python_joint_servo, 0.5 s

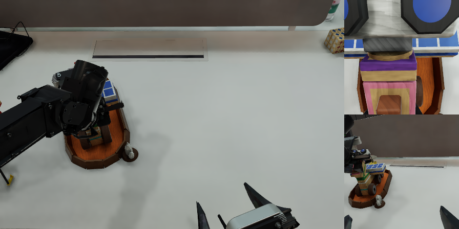R joints 77 59 14 47 56 -4, 203 -77 200, 94 35 0, 35 -94 1, 87. L joints -21 100 79 -36 -24 -32, 433 207 129, 58 20 -79, 32 -95 0, 31. Camera -1 3 698, 61 1 -79, 0 -100 -2
right.servo_j([1.344, 1.024, 0.247, 0.826, 0.972, -0.070])
right.gripper.move(0.087)
left.servo_j([-0.371, 1.738, 1.382, -0.633, -0.422, -0.567])
left.gripper.move(0.031)

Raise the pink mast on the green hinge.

left.servo_j([-0.483, 1.617, 0.917, 0.088, -0.709, -0.432])
left.gripper.move(0.018)
